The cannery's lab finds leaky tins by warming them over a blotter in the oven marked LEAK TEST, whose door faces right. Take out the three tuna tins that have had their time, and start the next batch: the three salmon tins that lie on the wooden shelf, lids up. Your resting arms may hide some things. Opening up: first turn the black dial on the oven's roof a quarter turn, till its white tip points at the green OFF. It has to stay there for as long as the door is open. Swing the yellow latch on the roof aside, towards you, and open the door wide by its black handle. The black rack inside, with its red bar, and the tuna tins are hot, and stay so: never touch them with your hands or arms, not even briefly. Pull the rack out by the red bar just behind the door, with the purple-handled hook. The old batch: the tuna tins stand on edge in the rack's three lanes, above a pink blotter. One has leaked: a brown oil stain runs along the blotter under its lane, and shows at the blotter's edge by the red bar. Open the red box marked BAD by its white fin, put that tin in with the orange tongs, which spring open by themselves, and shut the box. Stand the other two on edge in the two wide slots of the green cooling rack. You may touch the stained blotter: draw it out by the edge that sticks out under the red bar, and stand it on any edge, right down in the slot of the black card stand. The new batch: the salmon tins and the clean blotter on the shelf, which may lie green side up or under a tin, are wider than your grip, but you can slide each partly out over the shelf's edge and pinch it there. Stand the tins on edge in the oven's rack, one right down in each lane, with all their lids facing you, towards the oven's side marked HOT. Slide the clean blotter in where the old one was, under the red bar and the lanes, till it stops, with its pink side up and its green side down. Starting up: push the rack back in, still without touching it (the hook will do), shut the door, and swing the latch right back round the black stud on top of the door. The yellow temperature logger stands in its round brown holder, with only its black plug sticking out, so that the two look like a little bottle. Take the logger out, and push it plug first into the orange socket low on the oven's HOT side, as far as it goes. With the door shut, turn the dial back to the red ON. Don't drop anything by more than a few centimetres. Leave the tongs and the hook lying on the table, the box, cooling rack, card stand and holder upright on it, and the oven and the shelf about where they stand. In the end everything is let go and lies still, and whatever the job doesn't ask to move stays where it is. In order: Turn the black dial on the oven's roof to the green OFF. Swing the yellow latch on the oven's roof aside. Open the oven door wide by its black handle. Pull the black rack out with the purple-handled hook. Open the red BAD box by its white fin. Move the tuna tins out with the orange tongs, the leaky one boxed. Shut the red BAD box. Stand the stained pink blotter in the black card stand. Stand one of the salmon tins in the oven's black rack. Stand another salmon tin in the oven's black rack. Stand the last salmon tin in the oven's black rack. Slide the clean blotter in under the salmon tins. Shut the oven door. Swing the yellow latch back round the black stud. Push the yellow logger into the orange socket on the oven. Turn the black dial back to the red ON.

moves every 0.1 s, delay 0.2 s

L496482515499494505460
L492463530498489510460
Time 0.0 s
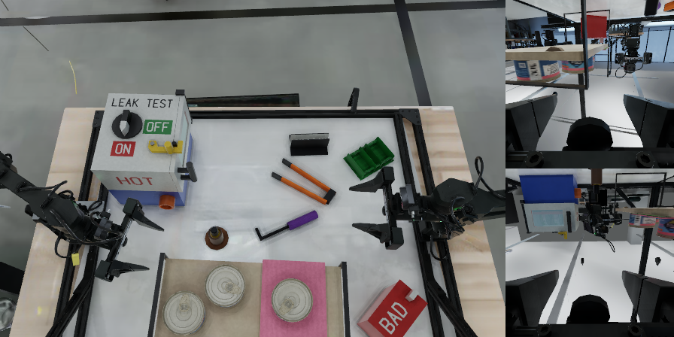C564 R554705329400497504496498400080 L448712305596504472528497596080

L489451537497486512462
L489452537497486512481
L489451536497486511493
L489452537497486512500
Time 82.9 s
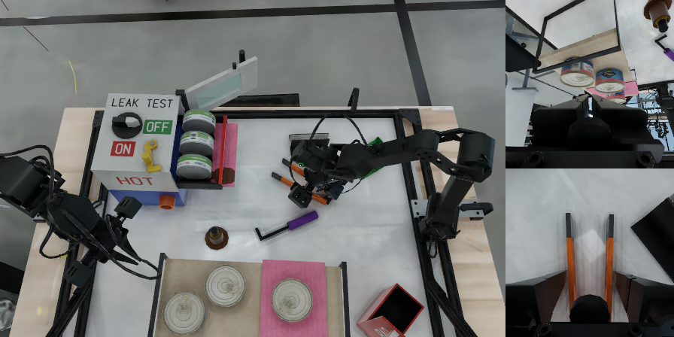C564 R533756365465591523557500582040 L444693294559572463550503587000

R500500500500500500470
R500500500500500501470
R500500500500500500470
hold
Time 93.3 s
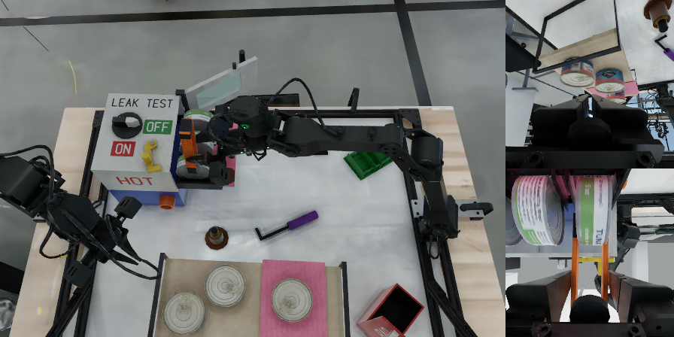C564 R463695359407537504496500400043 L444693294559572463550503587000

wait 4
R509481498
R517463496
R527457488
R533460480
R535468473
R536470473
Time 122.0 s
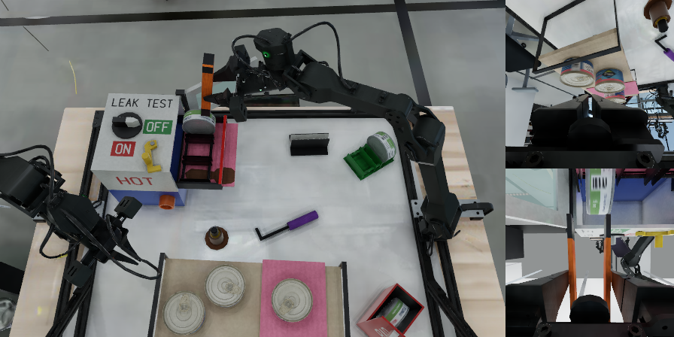C564 R470684390404528504496499400050 L444693294559572463550503587000

hold
hold
hold
hold
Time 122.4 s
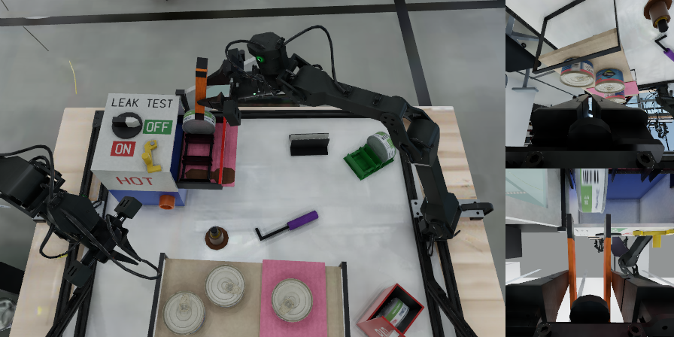C564 R469683390404528504496499400050 L444693294559572463550503587000

R499505501
R498509501
R496511501
R497510501
R497509501
R498508501
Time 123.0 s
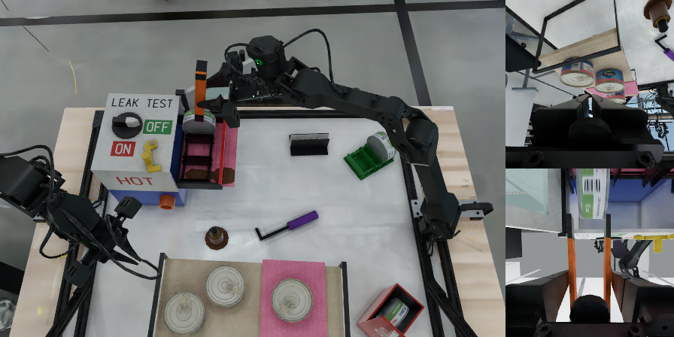C564 R468687391404528504496499400050 L444693294559572463550503587000

R498507500
R498507500
R498507500
R498506500
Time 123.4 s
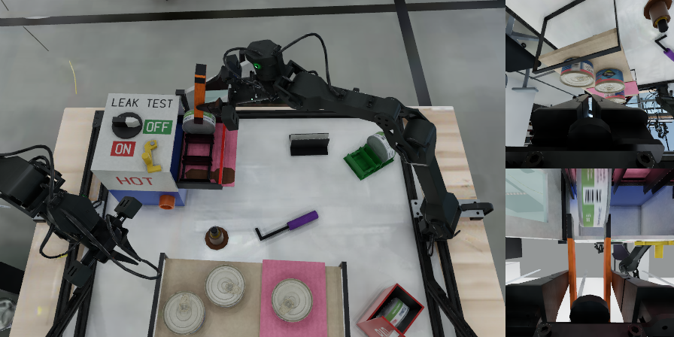C564 R468689391404528504496499400050 L444693294559572463550503587000

R499504500
R499505500
R498505499
R498506499
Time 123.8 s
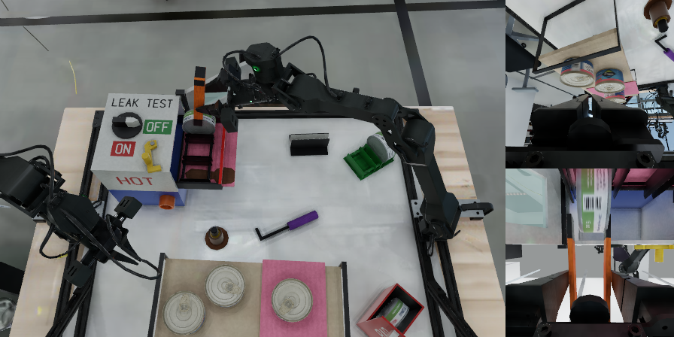C564 R467691391404528504496499400050 L444693294559572463550503587000

R498507500
R499506501
R499506500
R498506500
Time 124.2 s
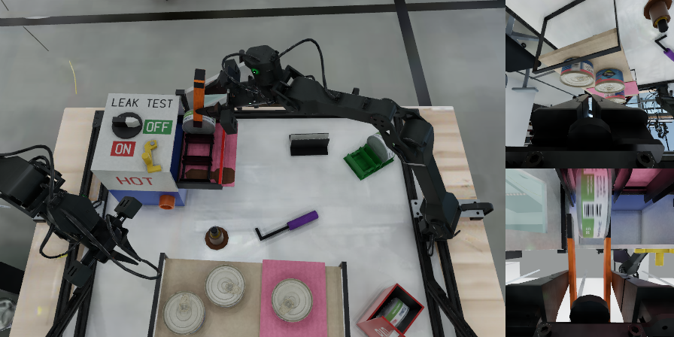C564 R467693391404528504496500400050 L444693294559572463550503587000

R498506500
R499503499
R499501500499500500460
R499501500499500500460
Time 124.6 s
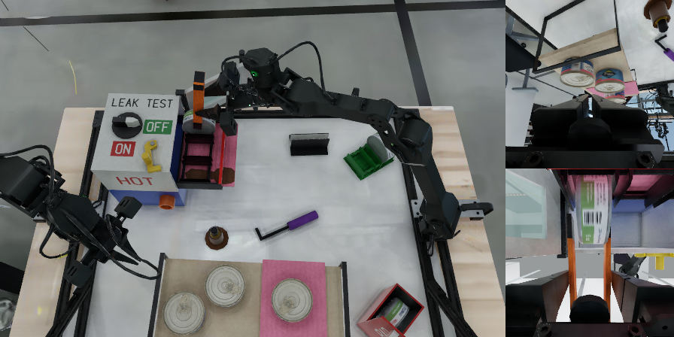C564 R466695391404528504496500400050 L444693294559572463550503587000

R500500500500500500460
R500501500500500500460
R500501500500500500460
hold
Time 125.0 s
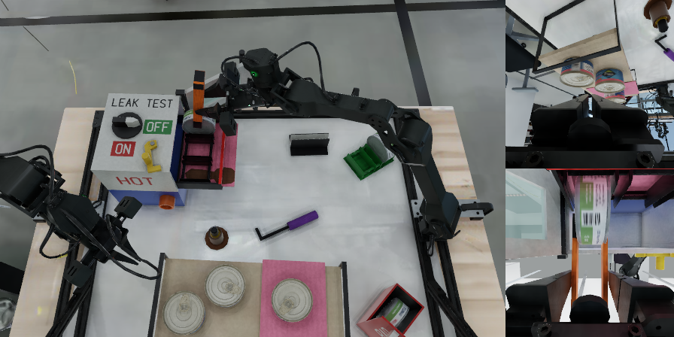C564 R466695391404528504496499400043 L444693294559572463550503587000

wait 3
R507481499
R515461499
R511469499
R504485499
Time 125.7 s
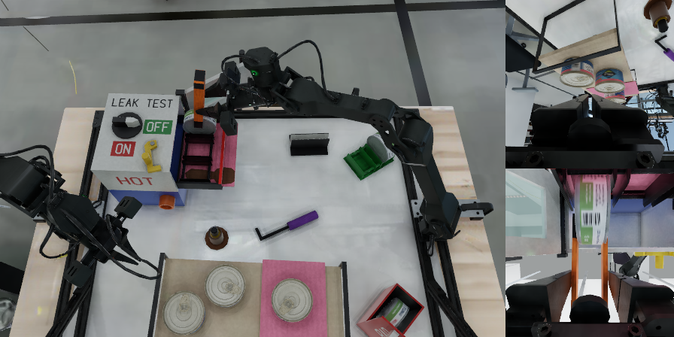C564 R469690390405530504496498400043 L444694294559572463550503587000

hold
hold
R500497500
R500497500
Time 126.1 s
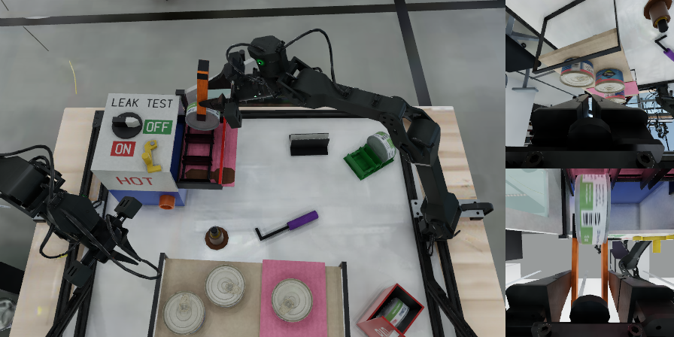C564 R470686390404529504496498400043 L444694294559572463550503587000

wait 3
R502498501500501500490
R508497502500503499490
R515495503499505498490
R524492504498507498490
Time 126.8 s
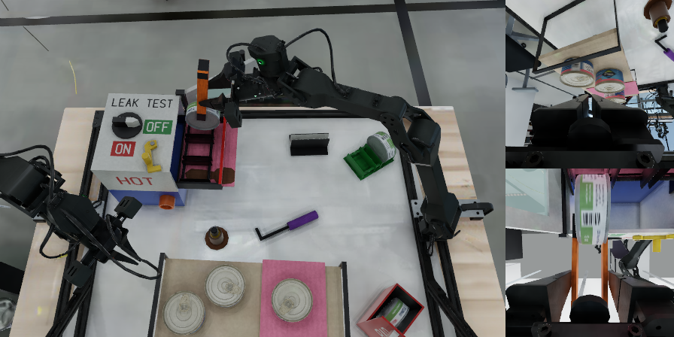C564 R471686391404529505495499400043 L444694294559572463550503587000

R533491504498509498490
R541491504498511498490
R547493504497513497490
R554496504497514496490
